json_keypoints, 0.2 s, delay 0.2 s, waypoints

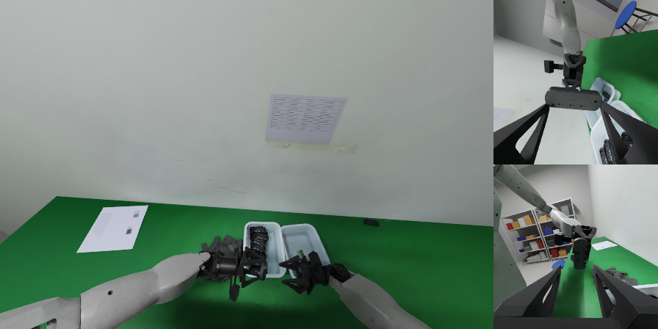R 359 -85 300, 1 99 14, 98 2 -22, 54. L 375 1 295, -3 -100 -9, -34 9 -94, 84. Base. Camera 155 60 985, 76 -1 -65, 0 -100 2
{"right": {"points": [357.8, -203.4, 283.6, 322.8, -85.4, 308.6, 395.2, -83.8, 292.2]}, "left": {"points": [379.2, 120.2, 305.2, 358.0, 5.6, 246.1, 392.7, -4.1, 343.1]}, "base": [0.0, 0.0, 0.000]}

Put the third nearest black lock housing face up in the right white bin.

{"right": {"points": [361.5, -196.1, 288.9, 327.3, -77.8, 314.0, 400.7, -77.0, 298.3]}, "left": {"points": [370.8, 122.2, 308.7, 350.2, 5.2, 257.6, 384.5, -0.4, 347.7]}, "base": [-0.6, 0.3, 0.000]}
